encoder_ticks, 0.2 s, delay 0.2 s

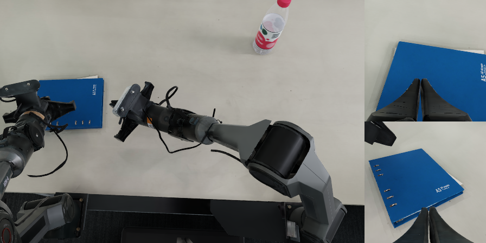R joints 58 121 -68 -18 -24 14, 275 191 90, 36 81 -46, 91 -41 0, 0. L joints 12 72 -19 -12 -2 12, 277 368 99, 66 18 -73, 24 -97 -1, 0. Camera -20 16 865, 31 0 -95, 3 -100 1
2705,3430,1277,1839,1774,2209,0,2189,2866,1835,1913,2020,2186,0

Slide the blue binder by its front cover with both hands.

2698,3427,1284,1829,1774,2215,0,2195,2862,1833,1909,2032,2189,0
